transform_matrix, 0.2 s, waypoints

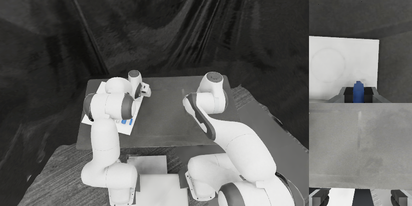R 334 -243 317, 2 1 -100, -1 -100 -1, 78. L 592 126 50, 2 0 -100, -28 -96 -1, 11. Camera -95 38 1197, 47 -3 -88, -7 -100 -1
right matrix: 1.000 -0.013 0.016 0.334 -0.013 -1.000 0.011 -0.243 0.016 -0.012 -1.000 0.317; gripper: 0.078
left matrix: 0.961 -0.277 0.024 0.592 -0.277 -0.961 0.000 0.126 0.023 -0.006 -1.000 0.050; gripper: 0.011

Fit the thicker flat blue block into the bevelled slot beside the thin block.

left matrix: 0.956 -0.294 -0.001 0.577 -0.294 -0.956 0.002 0.163 -0.001 -0.001 -1.000 0.076; gripper: 0.000
